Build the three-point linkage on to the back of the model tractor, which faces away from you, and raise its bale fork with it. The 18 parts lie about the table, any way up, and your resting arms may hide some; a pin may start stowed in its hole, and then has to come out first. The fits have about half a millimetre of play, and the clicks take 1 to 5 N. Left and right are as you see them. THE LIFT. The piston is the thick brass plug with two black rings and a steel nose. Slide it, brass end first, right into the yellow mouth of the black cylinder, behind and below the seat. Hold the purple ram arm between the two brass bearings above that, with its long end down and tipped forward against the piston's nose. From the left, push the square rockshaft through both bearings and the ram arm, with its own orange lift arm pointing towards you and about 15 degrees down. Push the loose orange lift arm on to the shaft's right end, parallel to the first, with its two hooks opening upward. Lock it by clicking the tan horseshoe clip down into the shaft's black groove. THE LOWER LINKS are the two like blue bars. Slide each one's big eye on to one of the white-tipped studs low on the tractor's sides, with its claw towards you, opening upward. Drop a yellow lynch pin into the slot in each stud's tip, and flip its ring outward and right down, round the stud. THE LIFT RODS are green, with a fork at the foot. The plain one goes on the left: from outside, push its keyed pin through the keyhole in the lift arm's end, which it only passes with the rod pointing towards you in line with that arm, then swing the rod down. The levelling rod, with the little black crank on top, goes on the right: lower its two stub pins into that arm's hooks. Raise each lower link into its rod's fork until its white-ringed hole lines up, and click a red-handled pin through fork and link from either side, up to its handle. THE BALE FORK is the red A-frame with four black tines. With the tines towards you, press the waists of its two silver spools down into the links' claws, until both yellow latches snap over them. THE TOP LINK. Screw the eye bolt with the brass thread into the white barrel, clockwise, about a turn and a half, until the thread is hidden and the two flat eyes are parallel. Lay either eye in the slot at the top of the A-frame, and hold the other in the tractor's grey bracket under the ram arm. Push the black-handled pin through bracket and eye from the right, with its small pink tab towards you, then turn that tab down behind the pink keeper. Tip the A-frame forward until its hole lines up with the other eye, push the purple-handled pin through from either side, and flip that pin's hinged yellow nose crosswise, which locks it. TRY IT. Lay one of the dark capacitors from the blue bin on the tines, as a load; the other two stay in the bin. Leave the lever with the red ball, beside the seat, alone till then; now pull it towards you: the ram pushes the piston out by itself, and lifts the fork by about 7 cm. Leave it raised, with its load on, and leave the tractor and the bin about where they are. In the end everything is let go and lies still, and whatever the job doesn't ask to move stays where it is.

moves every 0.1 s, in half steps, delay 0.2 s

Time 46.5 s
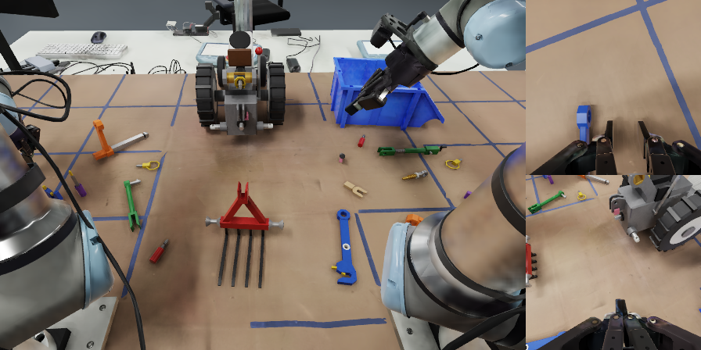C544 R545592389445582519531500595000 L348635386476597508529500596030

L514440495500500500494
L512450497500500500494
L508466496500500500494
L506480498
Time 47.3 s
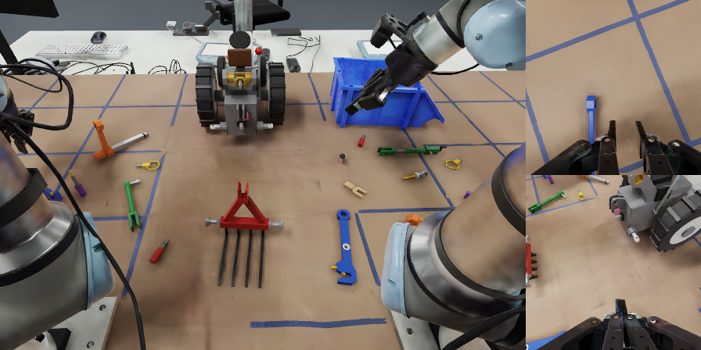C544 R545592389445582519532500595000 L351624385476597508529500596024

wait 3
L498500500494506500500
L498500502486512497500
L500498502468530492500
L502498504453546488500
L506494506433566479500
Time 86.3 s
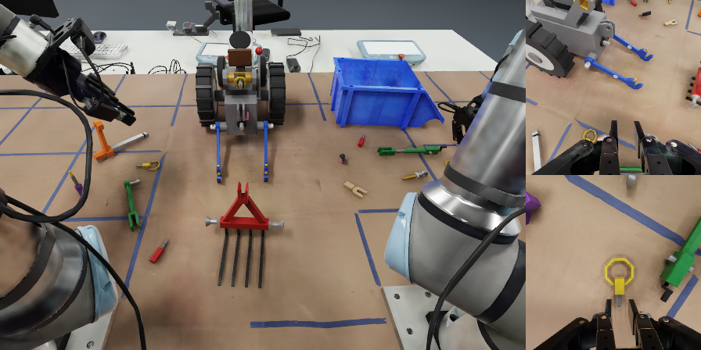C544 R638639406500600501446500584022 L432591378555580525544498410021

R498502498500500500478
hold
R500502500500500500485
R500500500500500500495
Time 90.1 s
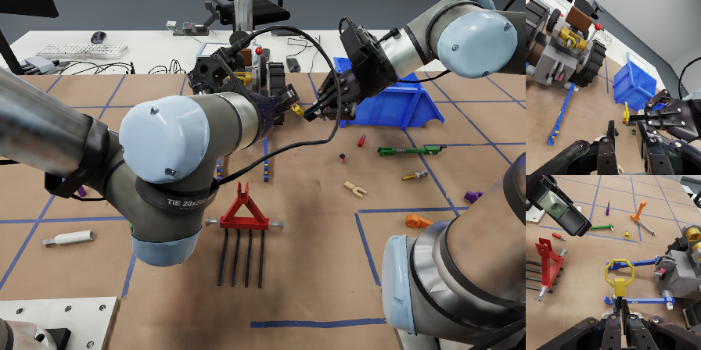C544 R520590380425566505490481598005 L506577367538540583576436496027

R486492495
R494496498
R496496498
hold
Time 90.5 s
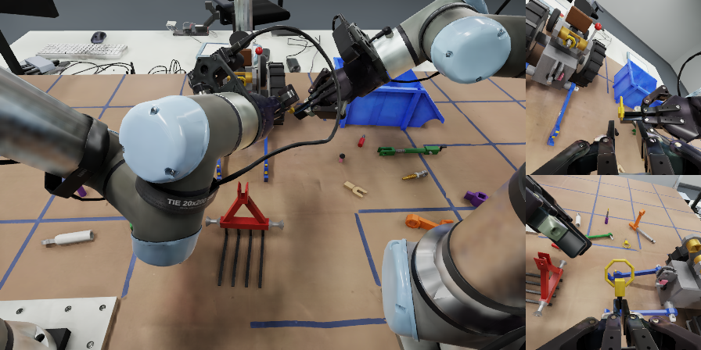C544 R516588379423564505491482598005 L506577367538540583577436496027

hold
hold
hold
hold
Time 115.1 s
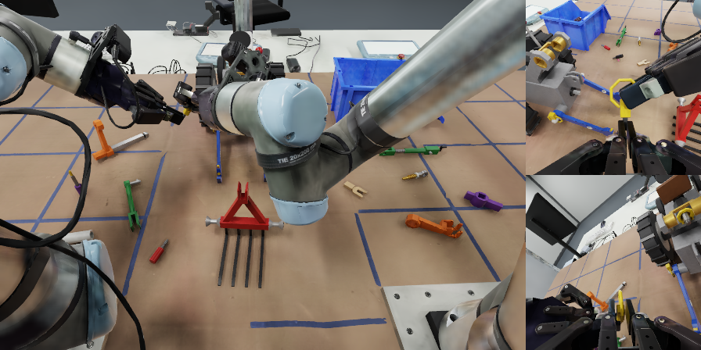C544 R463581377443540572573564522012 L458589375575563522531497405005

R500500500500500500491
R500500500500500500491
L500500500500500500517
L500500500500500500517
L500500500500500500517
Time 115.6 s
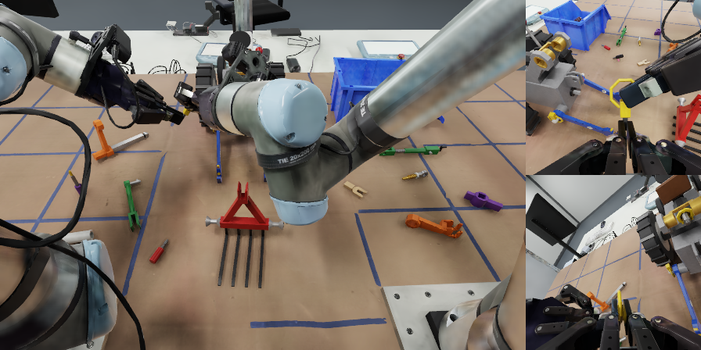C544 R463581377443540572573564522009 L458589375575563522531497405005

L500500500500500500517
L500500500500500500508
hold
hold
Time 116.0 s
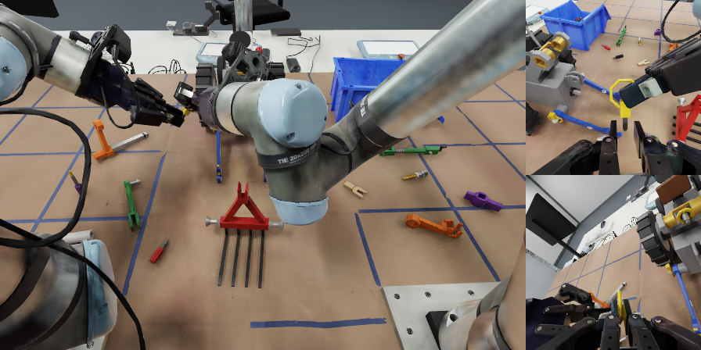C544 R463581377443540572573564522009 L458589375575563522531497405022

L492494498
L484488495
L462472490500498502500
L443460487
R506502502500502498491 L416466492497494512500
R510506507500502496491 L396478499493490518500
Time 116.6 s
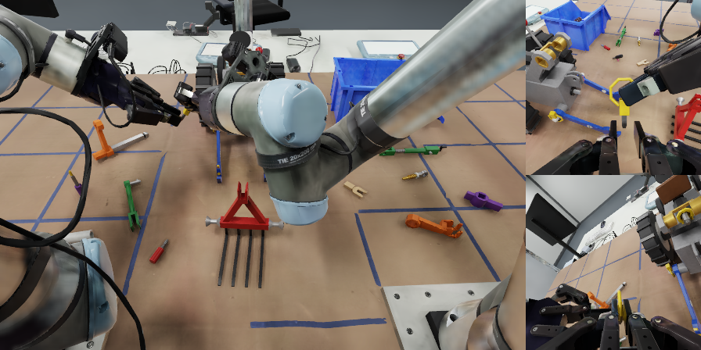C544 R463581377443540572573564522009 L456588375575563522531497405022

R531518524505506486491 L383506510488484529500
R550528541507510476491 L377532520486478535500
R585548568512516461491 L393542524486478535500
R611566592517520449491 L411546525488480533500
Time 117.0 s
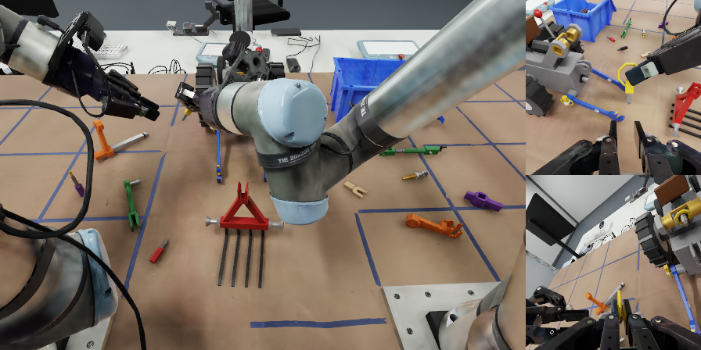C544 R465582378445541573575563522009 L445585374569568523534496406022

R637578609517524437491 L439534519491486524500
R652586622518526431491 L461522514495490516500
R658590628516526427491 L480512507498494508500
R659592630514526425491 L490504503
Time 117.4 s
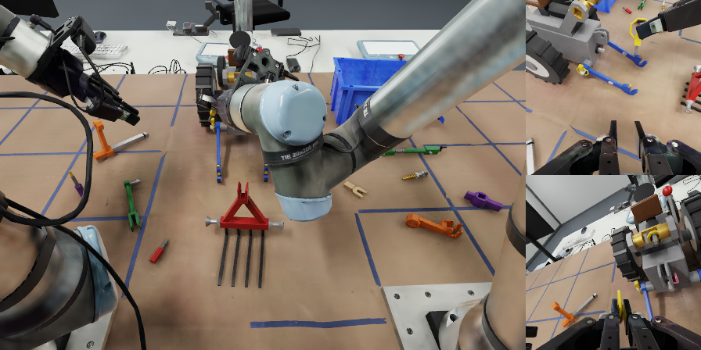C544 R476589388459545579587546519009 L434590377558578524542497409022

R642588629509522432491 L494502502
R624584627507520440491
R590576615504514456491
R563566605502510470491
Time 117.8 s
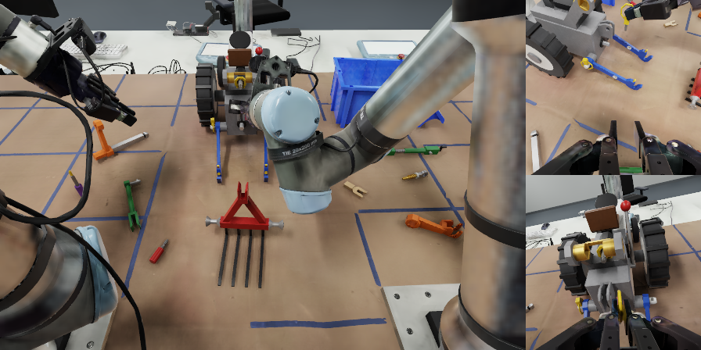C544 R495600404482549585598517511009 L432591378555580525544497410022

R538552584501506482491
R521540565501504490491
R510526543
R505516524
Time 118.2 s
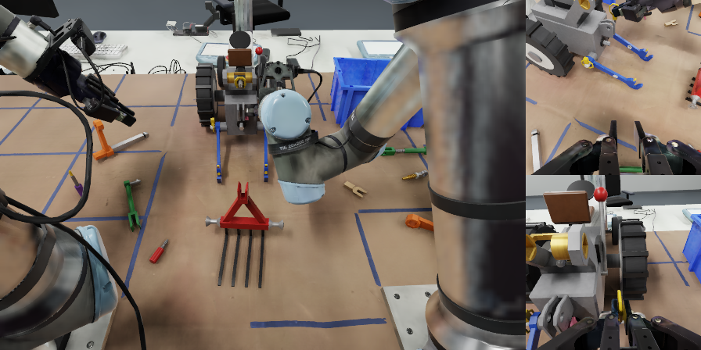C544 R503608416493550586600502506009 L432591378555580525544497410022

R503508514
R502504506
R502502504
hold
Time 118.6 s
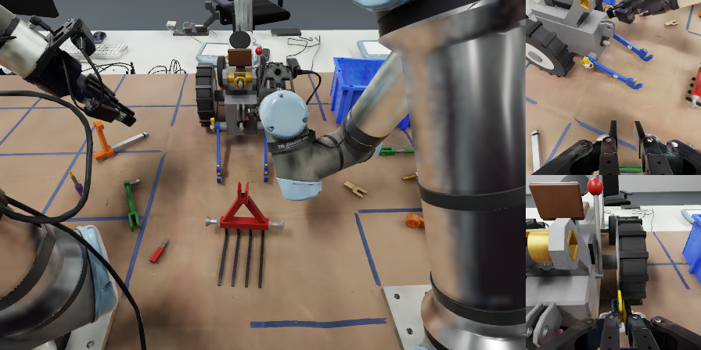C544 R504610420495550587600500506009 L432591378555580525544497410022

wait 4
R500502498
R500504498
R500508498500500502491
R500510498
R500512498
R500512498
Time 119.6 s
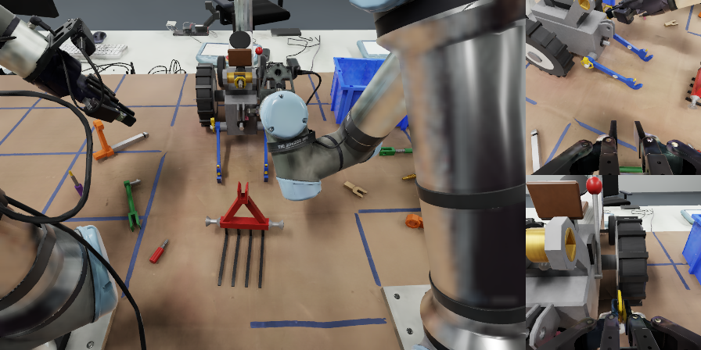C544 R504611421495550587600501506009 L432591378555580525544497410022

R500510498
R500510498
R500510498
R500512498
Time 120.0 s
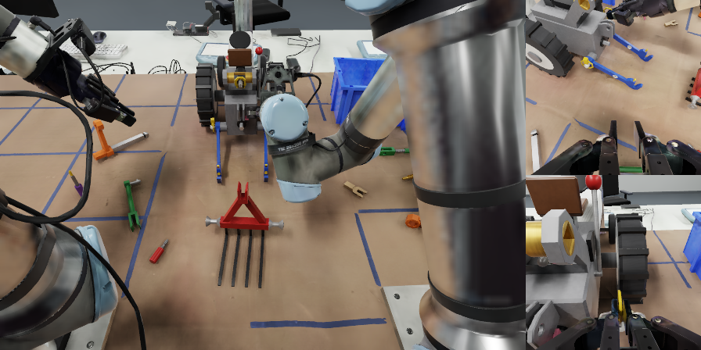C544 R504612420495550587600501506009 L432591378555580525544497410022

R500514498
R500516500
R500514500
R500512500
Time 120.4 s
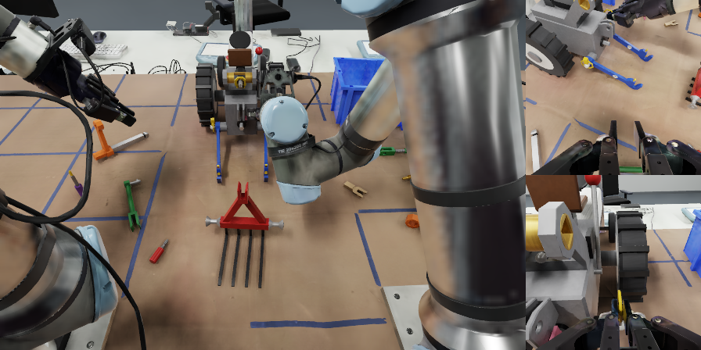C544 R504613420495550587600501506009 L432591378555580525544497410022

R500510500
R500506500
hold
hold
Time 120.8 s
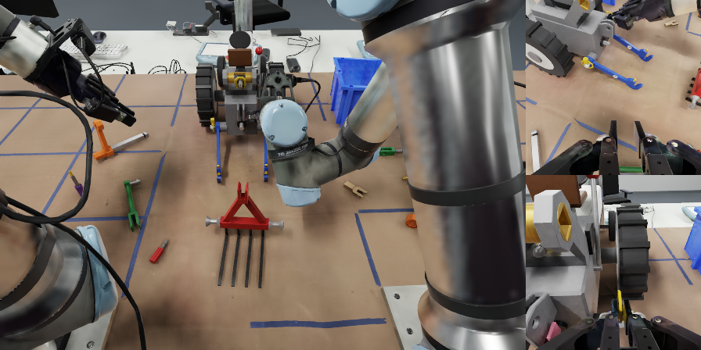C544 R504615420494550587600501506009 L432591378555580525544497410022

hold
hold
hold
R500498500500502500514
R500498500500502500509
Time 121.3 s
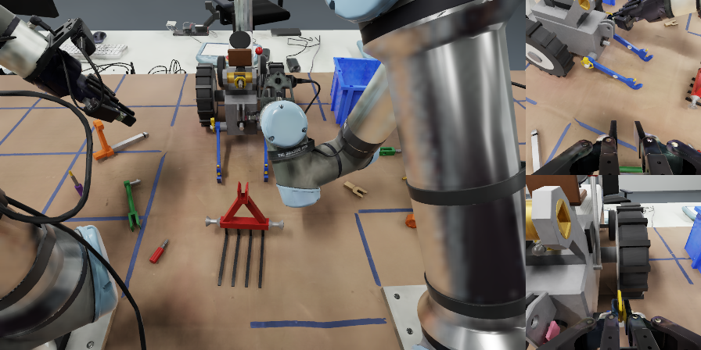C544 R504615420494550587600501506009 L432591378555580525544497410022

R500498500500502500509
R500498500500500500509
R500498498500500500508
hold
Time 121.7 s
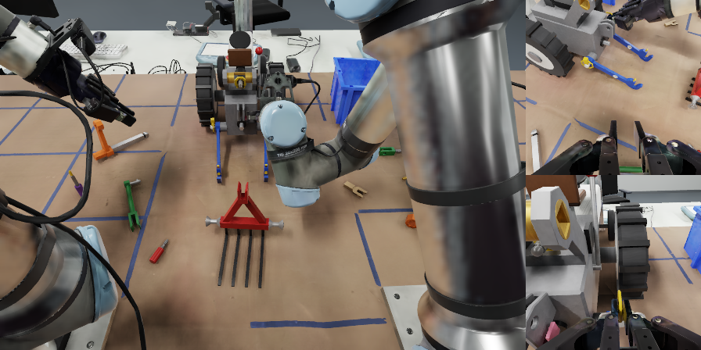C544 R504615420495550587600501505015 L432591378555580525544497410022

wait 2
R500492500
R502484500
R514486501498488498500
R524488501494476498500
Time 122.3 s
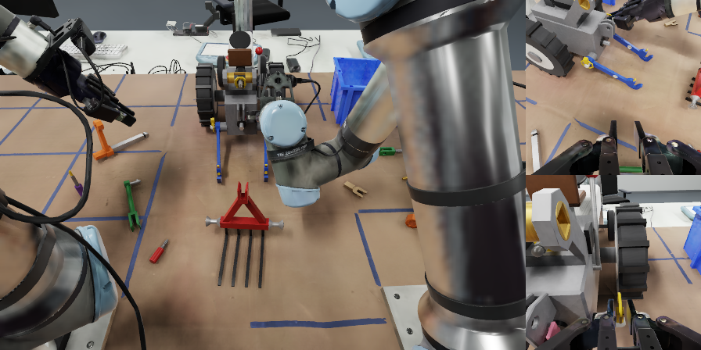C544 R504615420495550587600501505018 L432591378555580525544497410022

R538494502492466496500
R546500502490458495500
R546512498488452495500
R542522494488448495500
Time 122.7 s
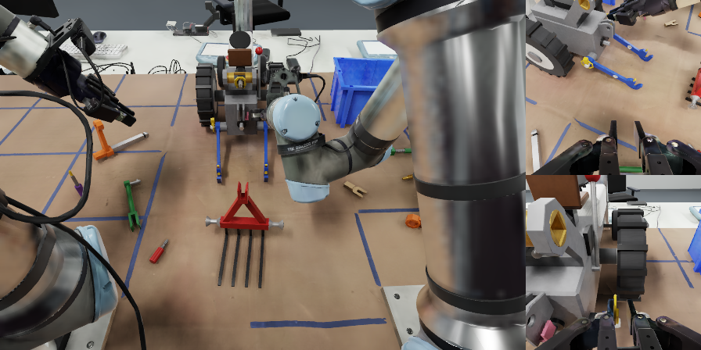C544 R506613420488552585599501513018 L432591378555580525544497410022

R533532490490456497500
R525538485494468498500
R517540485496480500500
R511542485498490500500
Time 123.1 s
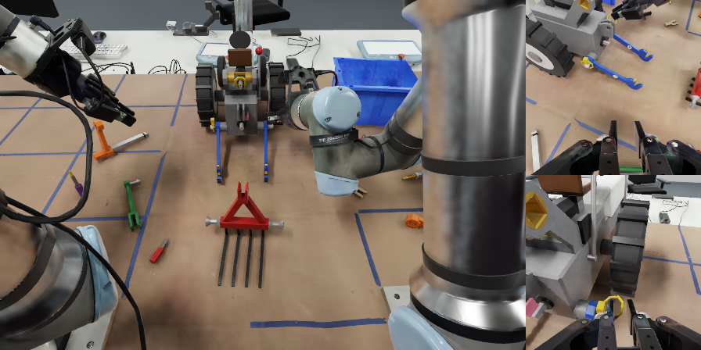C544 R511616420473556578594500533018 L432591378555580525544497410022

R507534488
R504524492
R504516496
R504510500
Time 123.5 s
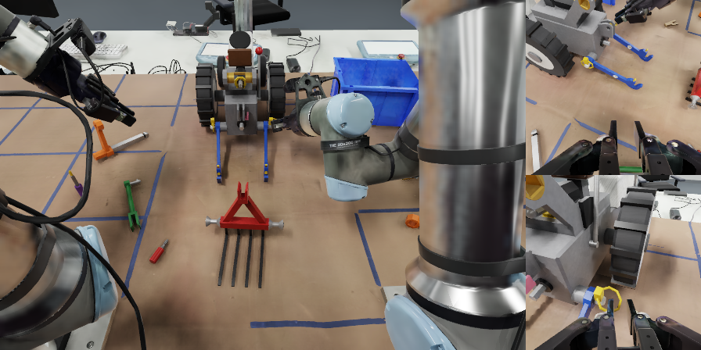C544 R512620418468557576592500539018 L432591378555580525544497410022

R504508500
R502506502
hold
hold
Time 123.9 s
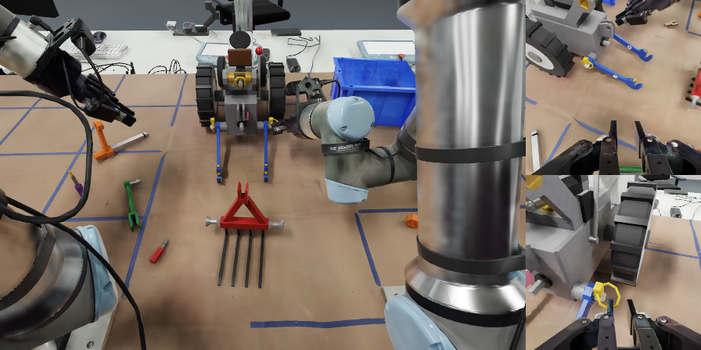C544 R513621417468557576592500539018 L432591378555580525544497410022

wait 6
R498500498
R498500498
R496502498
R494504498
R494506500
R496506500
R496508500
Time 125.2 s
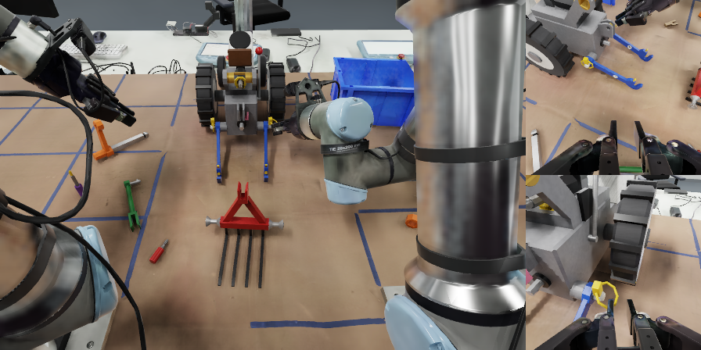C544 R513621417468557576592500539018 L432591378555580525544497410022

R496508500
R494508500
R494510500
R494510500
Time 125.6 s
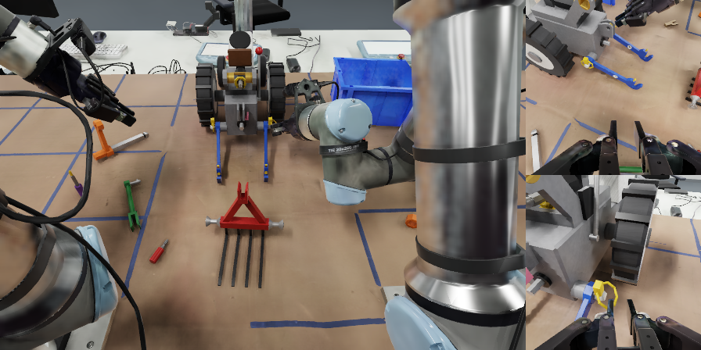C544 R512622418468557576592500539018 L432591378555580525544497410022

R494510500
R494510500
R496508498
R494506498
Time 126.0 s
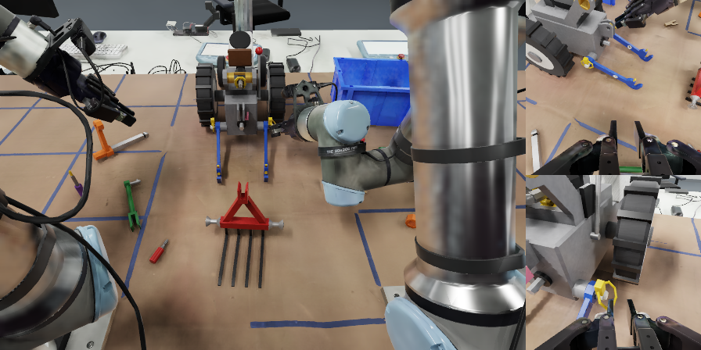C544 R511623418468557576592500539018 L432591378555580525544497410022

R494506498
R494506500
R492506500
R492506500
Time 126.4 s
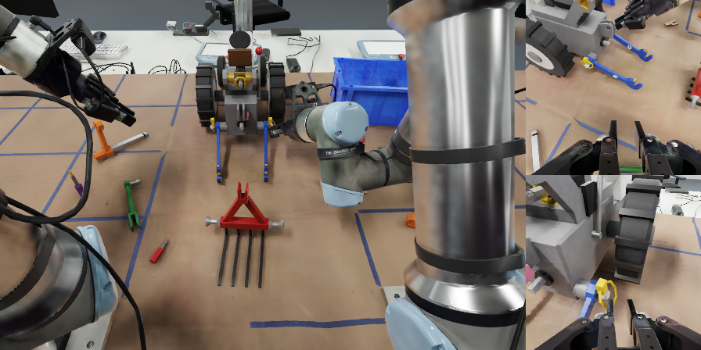C544 R511623417468557576592500539018 L432591378555580525544497410022

R492504500
R492504500
R492504500
R492504500
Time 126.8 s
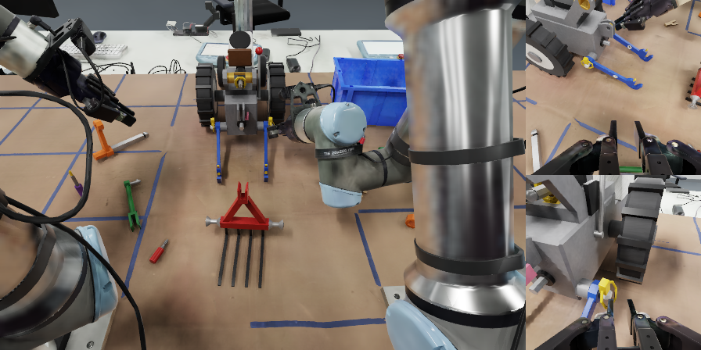C544 R510624417468557576592500539018 L432591378555580525544497410022

R492504498
R494504498
R496504498
R498504498
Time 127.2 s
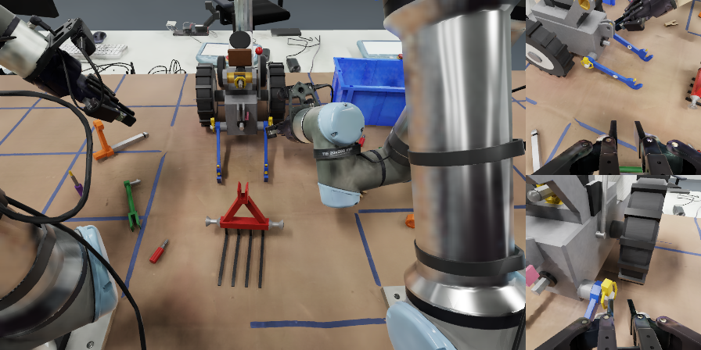C544 R509624417468557576592500539018 L432591378555580525544497410022

R498504500
R498504500
hold
hold
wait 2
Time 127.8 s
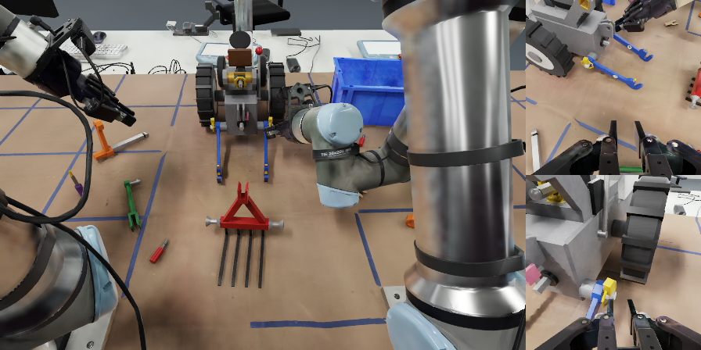C544 R509624417468557576592500539018 L432591378555580525544497410022

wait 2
R508496498 L492502508492494498500
R514494497 L483506513482488495500
R531482488500498498500 L462512530462474492500
R547466480498496498500 L444518543442460489500
R568442459494482492500 L419526562419442488500
R585424442489470485500 L402534577401428487500
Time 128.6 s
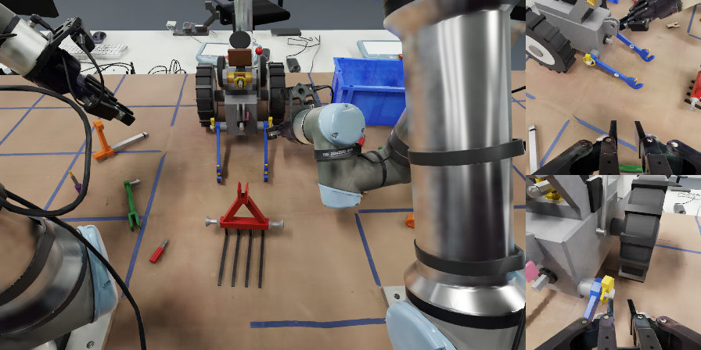C544 R510624417468558575592500539018 L430592379556580522549490413022

R602406423481448477500 L387538586386416490500
R611396410477432471500 L379542594378408496500
R590414423481442477500 L404534571406430499500
R588414418479434479500 L402534573404428505500
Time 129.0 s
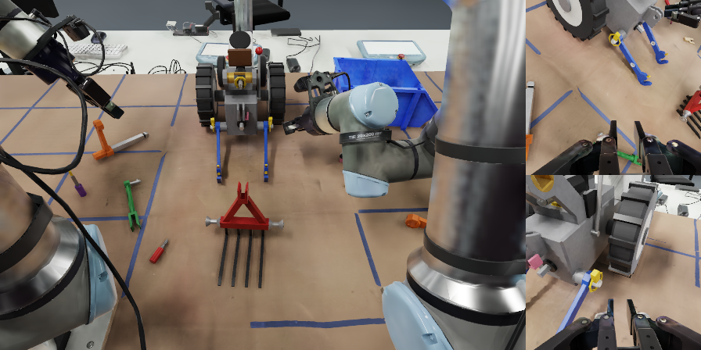C544 R519616411463563568587497550018 L419595388556582506568458440022

R568432433485446485500 L431524553432450506500
R574428432483440483500 L421526560421442510500
R563436441487448487500 L440520545441456509500
R571428436485440487500 L427530554425446516500
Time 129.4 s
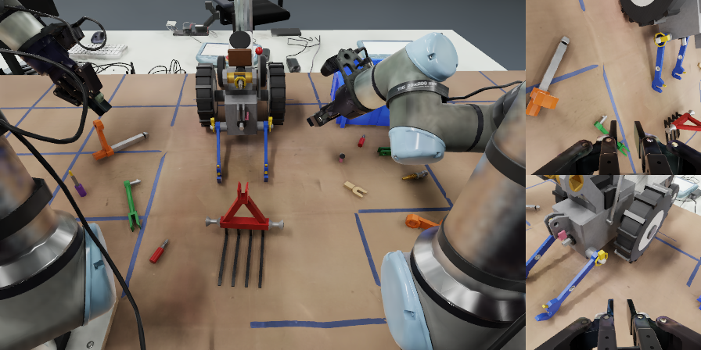C544 R530606402454573551570494571018 L408599396556582490580443483022

R576422430485434487500 L415538564413436522500
R569428435487438489500 L406556569396426533500
R561434443488446493500 L402572573386418540500
R542452458492462496500 L413582564390422544500
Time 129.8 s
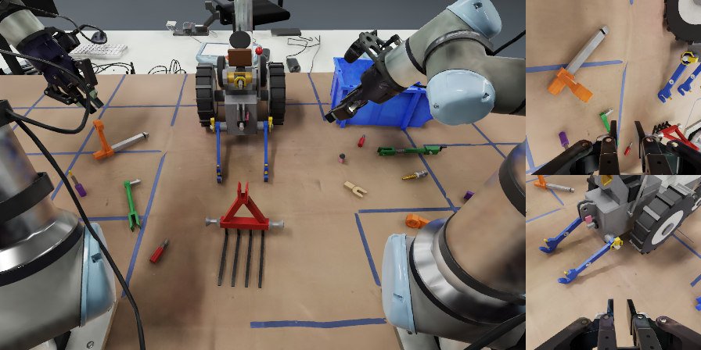C544 R539599395449579533550496586018 L399602403556580477583448519022

R525468473496476498500 L423590554397428547500
R515482485498486500500 L442580541418444540500
R508490492500494500500 L456568530434458533500
R504494498 L473548519457472522500
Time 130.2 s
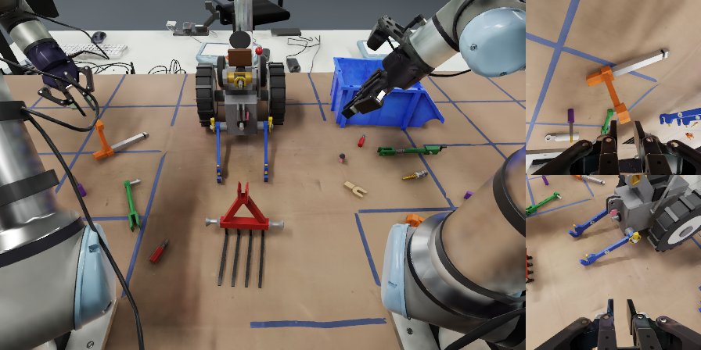C544 R544593389445581520534499594018 L388611411553575459576481563022

R504496500 L483530511473484515500
R502496500 L492516506486492507500
L496508502494496504500
L498504500
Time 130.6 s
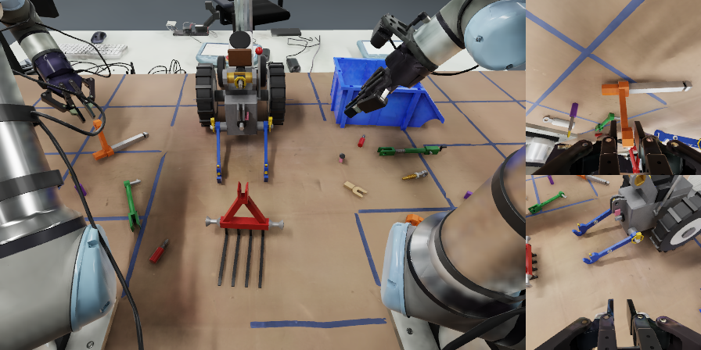C544 R545592388445581519532499595018 L384617414551570451567503574022

hold
hold
hold
hold
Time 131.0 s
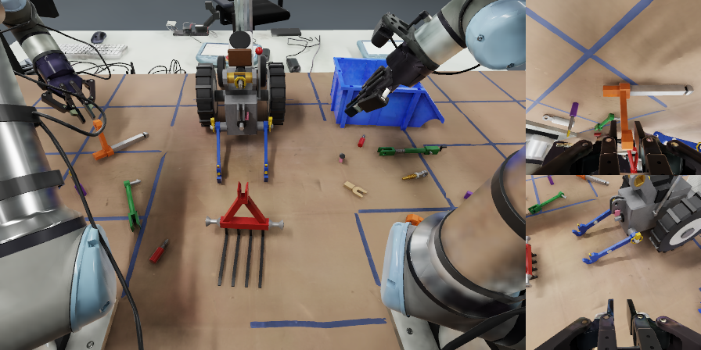C544 R545591388445581519532499595018 L384618414551570450566506575022

hold
L506508496
L511514491498502500500
L523528481
L531540474498504500500
L536544470
L536544470
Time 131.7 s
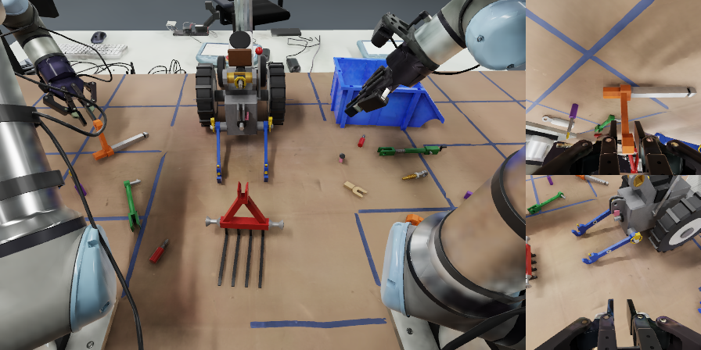C544 R545591388445581520532499595018 L385620413551570450566506575022

L534540472
L529536473
L525528479
L521520483
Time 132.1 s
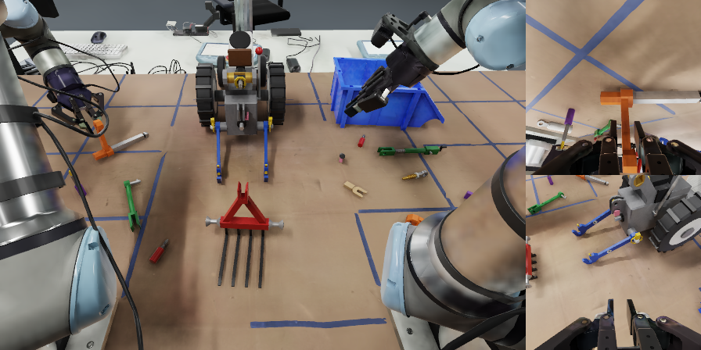C544 R545591388445581520532499595018 L389626409550569448567507574022

L515512489
L508506494
L504500498500500500478
L502496500500500500478
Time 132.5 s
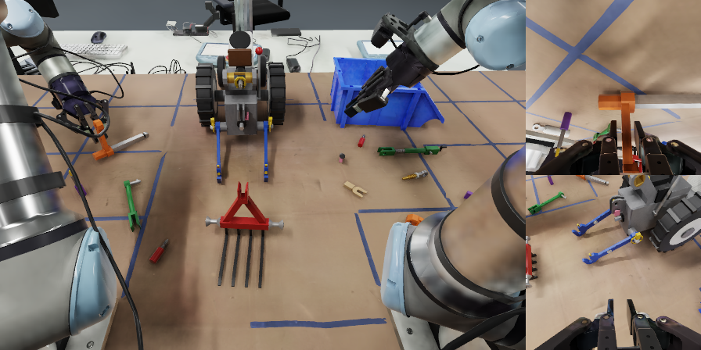C544 R545591388445581519532499595018 L391629407550569448567507574022

L502496502500500500478
L502496502
L502496502500500500490
L500496502500500500490
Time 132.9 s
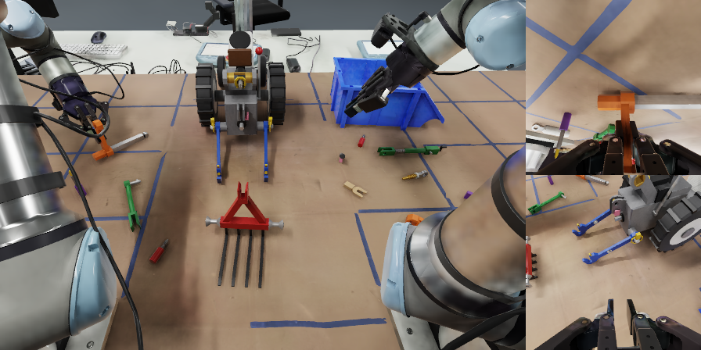C544 R545591388445581519532499595018 L392629407550569448567507574011

L500498502500500500490
hold
hold
hold
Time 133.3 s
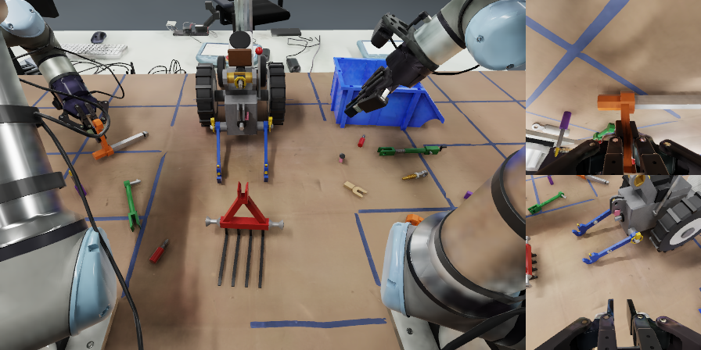C544 R545591388445581519532499595018 L392629407550569448567507574011

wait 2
R512506501496500494509 L500494498
R522512497493500490509 L500486498
R550528493481502475509 L502466498502500500490
R573540488474504465509 L504448500
R603556483465508448505 L514434501516502501490
R627568479457510436500 L524424501530504500490
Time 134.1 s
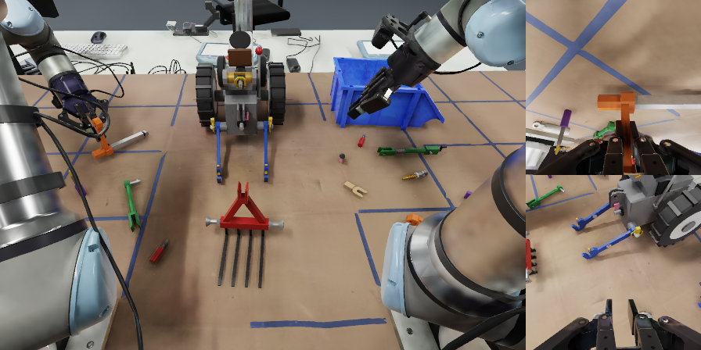C544 R549593388451585516532501595027 L392626407550569448567507574011

R645576475454512426500 L544424500552506501490
R658582474450512419500 L560430499570510502490
R664582472450512417500 L576436500588514507490
R666582473452512415500 L586440498600516509490
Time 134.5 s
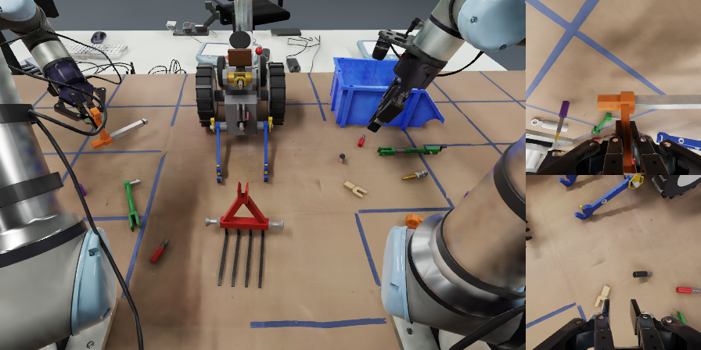C544 R562601386472596503537508593027 L394619407550575456568498573011

R668582475454512414500 L594444499605520515490
R668580475456512412500 L598444499609522520490
R668580475459512410500 L600444497609524528490
R665578476461510408500 L600444497608524534490
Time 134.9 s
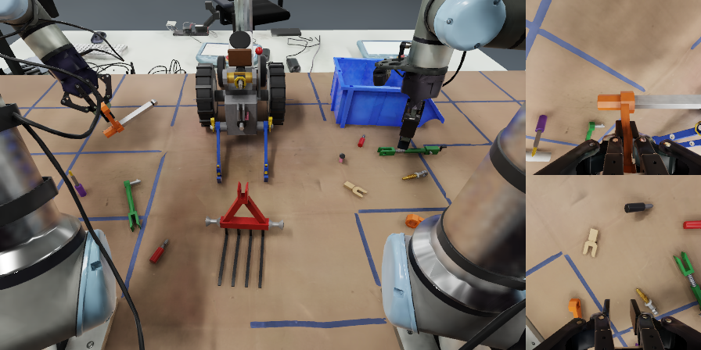C544 R582611382506598483545512588027 L404612408545588485573474564011

R653572478466508414500 L600442497606524540490
R641566481470506420500 L600442497606524546490
R611554486477504437500 L600440495601522551490
R587542488483504449500 L598438495599520557490
